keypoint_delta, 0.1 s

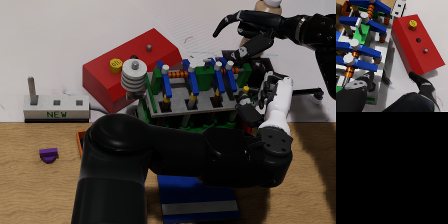R 205 576 627, -64 76 -13, -38 -17 91, 53, tips -1 81 174, -2 149 179, -14 100 120, -32 100 119, -50 103 119. L 248 599 533, -49 43 76, 83 -2 55, 10, tips -1 105 161, -4 136 172, 7 102 116, 26 106 115, 44 111 111. Camera 759, 13 78 61, 99 -16 0

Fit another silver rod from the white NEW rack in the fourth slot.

R498500499503500495498499503t500500500i500500500 L498504502491503494508503505t500500500i500500500
